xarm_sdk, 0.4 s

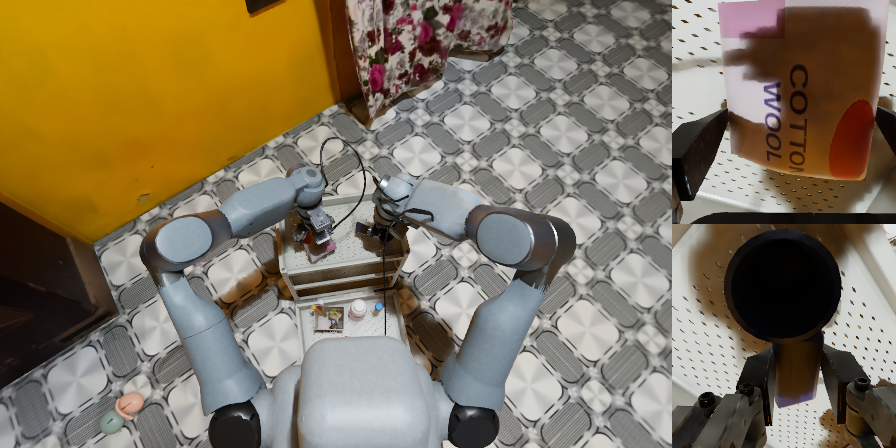R 494 -99 434, 9 16 -98, -87 50 1, 28. L 489 81 420, -6 -2 -100, -45 90 1, 90. Camera 47 24 1499, 41 -1 -91, -4 -100 -1
right.set_servo_cartesian([494.5, -99.3, 434.1, 179.6, 10.4, -120.0])
right.set_gripper_position(234)
left.set_servo_cartesian([488.5, 81.3, 419.7, 179.6, -3.9, -153.5])
left.set_gripper_position(756)

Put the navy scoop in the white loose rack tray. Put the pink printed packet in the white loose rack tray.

right.set_servo_cartesian([495.3, -98.7, 468.0, 179.9, 10.5, -119.7])
right.set_gripper_position(0)
left.set_servo_cartesian([490.0, 79.9, 454.4, 180.0, -3.9, -153.6])
left.set_gripper_position(410)
